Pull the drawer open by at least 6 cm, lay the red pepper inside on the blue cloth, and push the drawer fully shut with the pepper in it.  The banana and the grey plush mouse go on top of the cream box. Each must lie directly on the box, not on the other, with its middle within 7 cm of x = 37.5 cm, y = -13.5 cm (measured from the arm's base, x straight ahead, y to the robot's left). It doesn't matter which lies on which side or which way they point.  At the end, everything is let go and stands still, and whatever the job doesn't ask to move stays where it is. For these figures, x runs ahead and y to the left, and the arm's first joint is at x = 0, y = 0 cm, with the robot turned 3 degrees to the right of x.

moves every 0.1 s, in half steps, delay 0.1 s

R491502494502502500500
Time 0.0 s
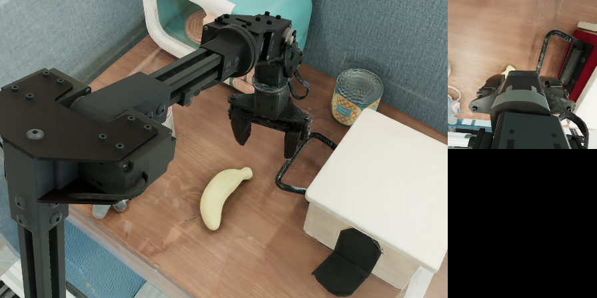C556 R515634338503599488410508542050

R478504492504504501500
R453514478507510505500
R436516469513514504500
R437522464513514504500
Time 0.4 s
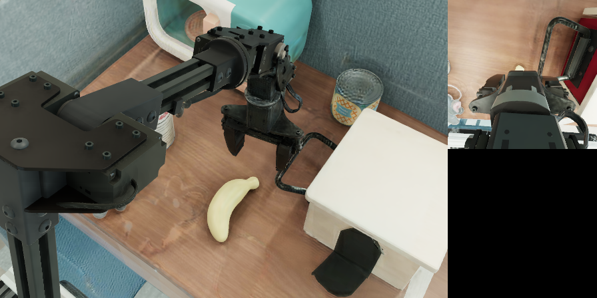C556 R512637334501599489413506548050

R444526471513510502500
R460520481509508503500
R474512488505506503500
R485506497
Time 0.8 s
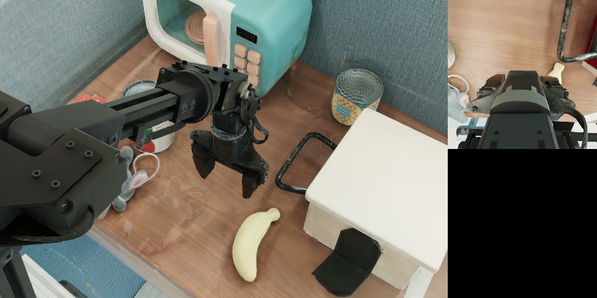C556 R503641329500600495416503554050

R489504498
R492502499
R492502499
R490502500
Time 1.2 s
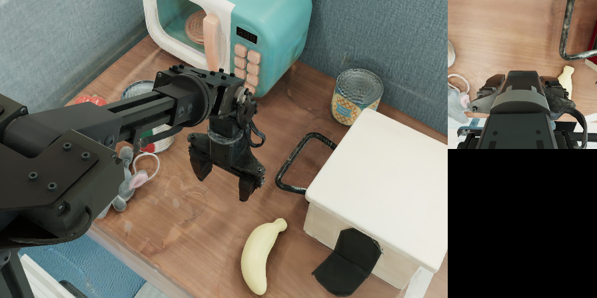C556 R503641328500600495416503555050

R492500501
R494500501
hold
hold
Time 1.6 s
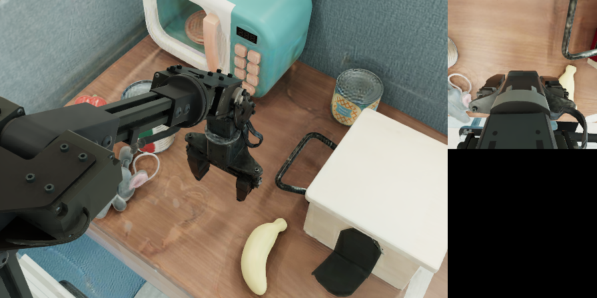C556 R502641329499600496417502555050

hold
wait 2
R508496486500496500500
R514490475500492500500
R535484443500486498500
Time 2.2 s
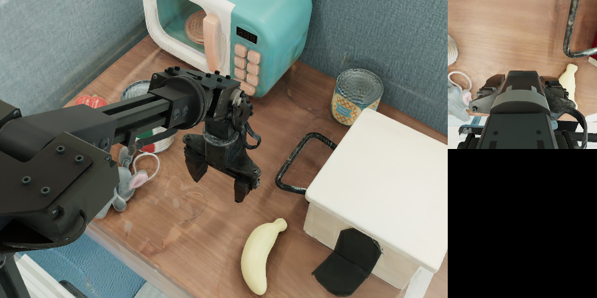C556 R501641328499600496415501553050

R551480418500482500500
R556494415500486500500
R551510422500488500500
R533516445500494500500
